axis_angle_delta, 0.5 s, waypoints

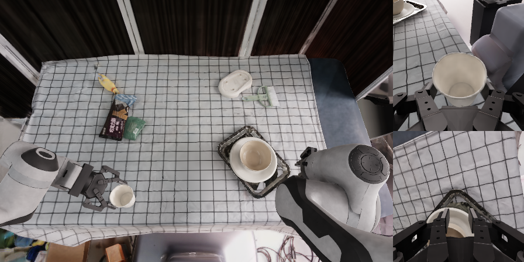R 423 -332 154, 20 -5 -98, -96 20 -21, 30. L 336 243 79, -22 -75 -62, -96 29 -1, 66. Camera 236 -17 873, 40 1 -92, 4 -100 0

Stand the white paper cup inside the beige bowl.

right position: 0.0 0.0 0.0; rotation: 0.77 -0.13 0.63 0.1; gripper: 3.0
left position: 6.7 -18.9 6.4; rotation: 0.97 0.23 0.11 1.9; gripper: 6.6
